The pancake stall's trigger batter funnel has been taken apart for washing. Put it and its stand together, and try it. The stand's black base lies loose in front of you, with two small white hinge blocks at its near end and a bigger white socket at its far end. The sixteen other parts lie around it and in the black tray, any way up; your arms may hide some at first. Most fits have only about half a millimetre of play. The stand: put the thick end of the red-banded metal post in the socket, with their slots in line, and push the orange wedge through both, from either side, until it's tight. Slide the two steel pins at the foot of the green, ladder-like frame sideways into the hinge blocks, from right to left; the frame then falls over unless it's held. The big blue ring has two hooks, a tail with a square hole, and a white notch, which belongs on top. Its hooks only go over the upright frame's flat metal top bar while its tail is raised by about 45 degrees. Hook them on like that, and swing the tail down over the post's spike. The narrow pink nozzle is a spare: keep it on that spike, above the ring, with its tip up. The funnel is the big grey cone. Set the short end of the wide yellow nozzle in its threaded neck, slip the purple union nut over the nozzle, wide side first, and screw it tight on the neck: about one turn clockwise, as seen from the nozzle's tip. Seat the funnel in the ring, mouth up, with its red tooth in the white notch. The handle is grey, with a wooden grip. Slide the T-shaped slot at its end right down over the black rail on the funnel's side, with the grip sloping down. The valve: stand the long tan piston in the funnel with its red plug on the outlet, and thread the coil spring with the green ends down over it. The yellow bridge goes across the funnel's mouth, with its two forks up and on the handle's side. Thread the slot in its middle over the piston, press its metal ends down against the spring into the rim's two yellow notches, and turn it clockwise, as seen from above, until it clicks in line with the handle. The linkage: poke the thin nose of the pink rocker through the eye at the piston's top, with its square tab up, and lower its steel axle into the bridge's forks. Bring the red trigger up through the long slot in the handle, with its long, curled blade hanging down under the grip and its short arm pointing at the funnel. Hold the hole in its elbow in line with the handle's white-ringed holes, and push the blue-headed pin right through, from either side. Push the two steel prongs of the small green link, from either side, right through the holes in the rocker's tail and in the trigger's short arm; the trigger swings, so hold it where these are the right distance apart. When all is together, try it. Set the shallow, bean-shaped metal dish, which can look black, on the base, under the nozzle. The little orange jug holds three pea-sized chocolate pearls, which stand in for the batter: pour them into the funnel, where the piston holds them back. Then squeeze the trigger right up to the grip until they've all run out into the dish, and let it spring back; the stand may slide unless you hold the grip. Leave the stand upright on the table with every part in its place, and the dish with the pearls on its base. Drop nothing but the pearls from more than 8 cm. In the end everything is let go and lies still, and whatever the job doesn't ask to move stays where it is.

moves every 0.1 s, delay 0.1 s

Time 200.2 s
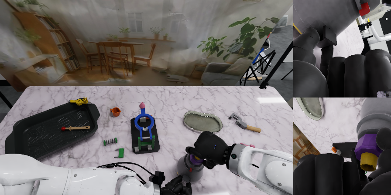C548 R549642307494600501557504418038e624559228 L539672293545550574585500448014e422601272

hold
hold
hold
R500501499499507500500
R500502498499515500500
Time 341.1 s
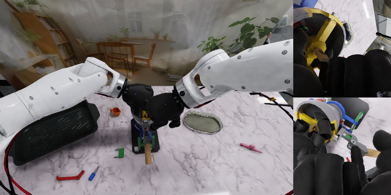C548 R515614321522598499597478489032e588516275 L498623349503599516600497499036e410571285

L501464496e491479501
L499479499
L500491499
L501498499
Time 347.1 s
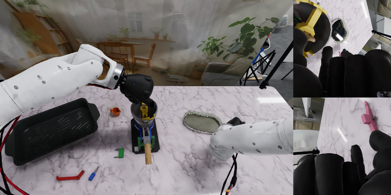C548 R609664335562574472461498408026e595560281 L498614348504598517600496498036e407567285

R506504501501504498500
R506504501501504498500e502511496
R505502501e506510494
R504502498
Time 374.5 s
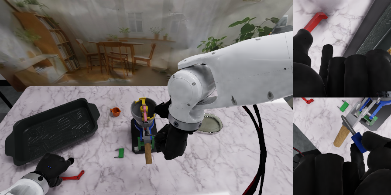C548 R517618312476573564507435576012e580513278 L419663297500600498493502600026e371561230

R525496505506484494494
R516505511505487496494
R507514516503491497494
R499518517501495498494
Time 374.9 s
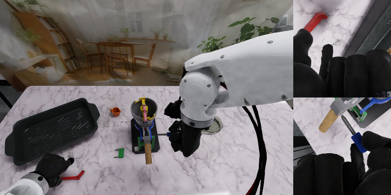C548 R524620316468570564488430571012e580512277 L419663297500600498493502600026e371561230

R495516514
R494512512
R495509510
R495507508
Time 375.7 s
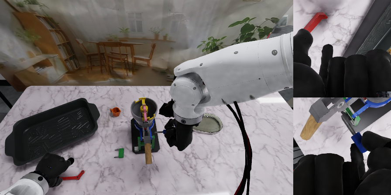C548 R521628323468571563487431571012e575518284 L419663297500600498493502600026e371561230

R496504505
R497503503
R497501502
R498499501
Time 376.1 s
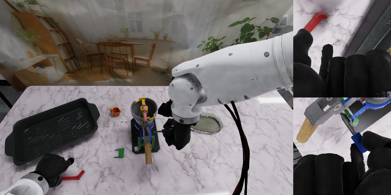C548 R520630324468571563487431571012e574519285 L419663297500600498493502600026e371561231

R498499501
R498499501
R498499501
R499499500
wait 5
L497510500
L494520500
L495516498
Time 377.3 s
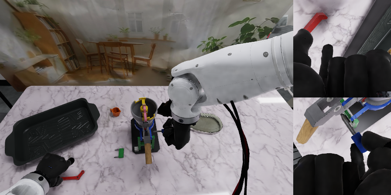C548 R520630324468571563487431571012e573519285 L419666298500600498493502600026e372563231

L495513498501500501500
L496514499
L495515497
L497510498
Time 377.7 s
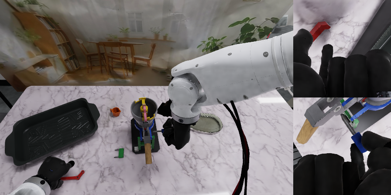C548 R520629324468571563487431571012e573519285 L417671297500600499493501600026e372566233

L497508499
L498508499
L497508498
L498506498
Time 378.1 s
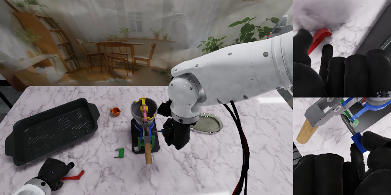C548 R520629324468571563487431571012e573519285 L416674297499600499493501600026e373567234

L500505499500500500491
L503506499500500500491
L503504499
L501502499
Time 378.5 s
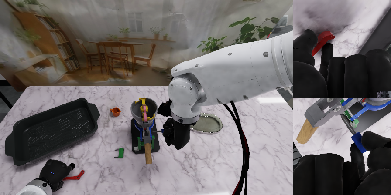C548 R520629324468571563487431571012e573519285 L416676297499600499493501600018e373569234

L501502499
L501502499
L501502499
L501502499
L501502499
L501502499
L501502499
L501502499
L501502499
L502503499499500500494
L503504499499500500494
L503503499500500500488
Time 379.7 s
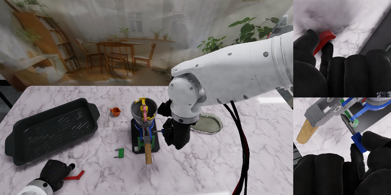C548 R520629324468571563487431571012e573519285 L417676297499600499492501600012e374569235

L502501498500500500490
L501501497
L500501497
L501501497
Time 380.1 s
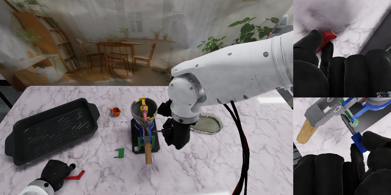C548 R520629324468571563487431571012e573519285 L417676297499600499492501600008e373568234

L501501498
L501500498
L500500497
L500501498
L500501498
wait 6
L500489499
L500478499
L509471500501500496497
L517472498501499492497
L526480494501499487497
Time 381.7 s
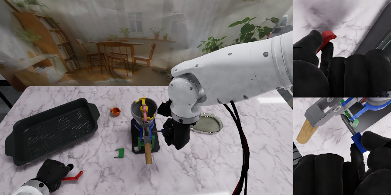C548 R520629324468571563487431571012e573519285 L419668294504600497492503600008e372564232

L532488491501499484497
L522494493500499489497
L522494493500499489497
L529493492501498484497
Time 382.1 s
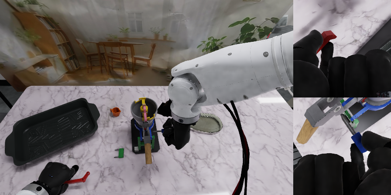C548 R520629324468571563487431571012e573519285 L430665290523597497490505599008e372562230

L522495494501499489497
L523495496500499489497
L531493496500498484497
L523495498501499489497
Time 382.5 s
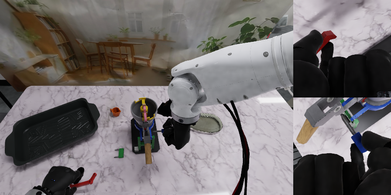C548 R520629324468571563487431571012e573519285 L441663287543590498489508599008e372564230

L522495500501499489497
L530494501500498484497
L536493503500498481497
L535494505500498482497
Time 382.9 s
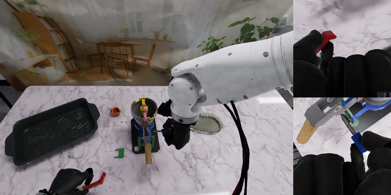C548 R520629324468571563487431571012e573519285 L453661286561579498488511599008e373569232

L534494508501498482497e507522501
L534494510501497482497e508524501
L519496508500497490497
L520496510500499490497
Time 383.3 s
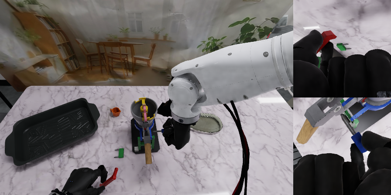C548 R520629324468571563487431571012e573519285 L465660288577563500488514598008e376577233

L528494514501498485497
L522495511501498489497
L520496512500498490497
L526495517500498486497
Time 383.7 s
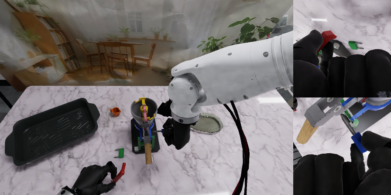C548 R520629324468571563487431571012e573519285 L474658292587549502488517598008e379584235

L521495515501499489497
L519496517501498489497
L525495521501497486497
L522495518501498489497
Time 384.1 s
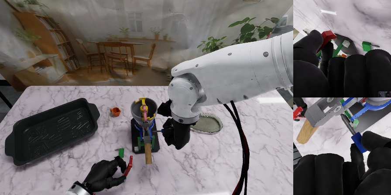C548 R520629324468571563487431571012e573519285 L485656298595531504490519598008e384591238

L520496519501498489497
L522496522501498488497
L522496522501498489497
L510497515501498494497e511512499
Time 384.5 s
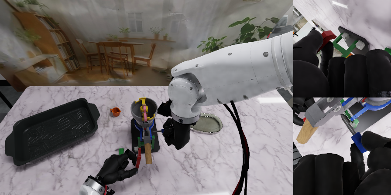C548 R520629324468571563487431571012e573519285 L494656304599515505492521597008e391599240

L508496513501499495497e509510498
L510498512500499494497
L511497513500499495497
L508498511500499496497
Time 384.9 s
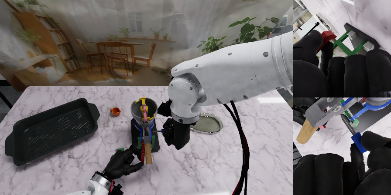C548 R520629324468571563487431571012e573519285 L498655308599508506492522597008e395603241

L506497510501499496497
L505497509501499497497
L504497509501499497497
L505497509501499497497
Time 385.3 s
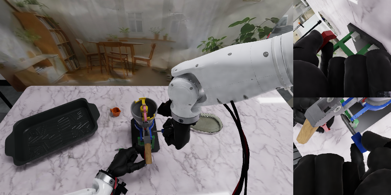C548 R520629324468570563487431571012e573519285 L501655310600503507493522597008e398605242

L505497509500499497497
L503497507
L500497506
L500498504
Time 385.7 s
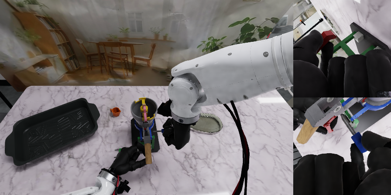C548 R520629324468570563487431571012e573519285 L502654311600500507493523597008e400606242

L500497504
L500497504
L500497504
L499498504
L499498503
L500498502
L500499502
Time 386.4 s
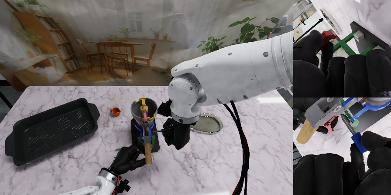C548 R520629324468570563487431571012e573519285 L502654312600500507493523597008e400606243

L500499502
L500499502
L500499502
L499499502
L499499502
L500499501
hold
L499496504
L498494507501499500497
L498491509
L498491508
L499494505
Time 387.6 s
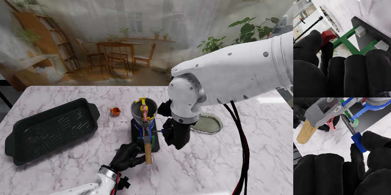C548 R520629324468570563487431571012e573519285 L502652315600500508492522597008e399606243

L499497502
hold
hold
L500497502
L499495504
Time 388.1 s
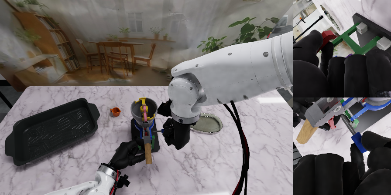C548 R520629324468570563487431571012e573519285 L501651315600500508492522597008e399605244

L499495504
L499495503
L500494503
L500495503
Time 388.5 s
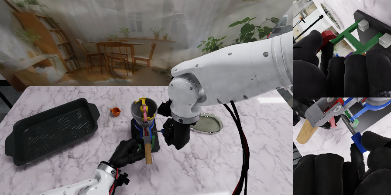C548 R520629324468570563487431571012e573519285 L501649316600500508492522597008e399604244

L500495503
L499494504
L499493505
L499492505
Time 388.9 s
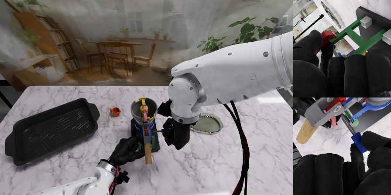C548 R520629324468570563487431571011e573519285 L501647318600500508492522597008e398604244

L500495503
L500495502
L500494502
L499495502
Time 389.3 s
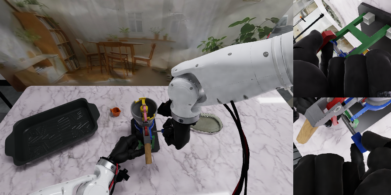C548 R520629324468570563487431571011e573519285 L501645319600500508492522597008e397603245

L499495503
L499494503
L500494503
L500497501
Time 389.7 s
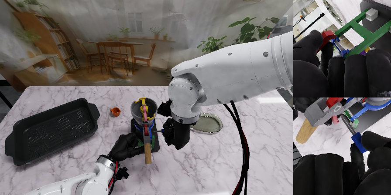C548 R520629324468570563487431571011e573519285 L501643319600500508492522597008e397603245

hold
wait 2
R497500500500501499494 L500499501499499501497
R494500499500501497494
R492500499501500497494 L500499500499499501497
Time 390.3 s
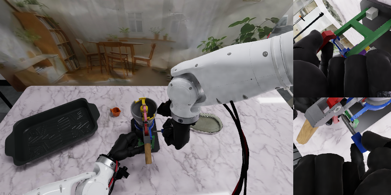C548 R519629324470571563486431571011e573519285 L501643320600501509491523597007e397602245

R495500500
hold
hold
hold
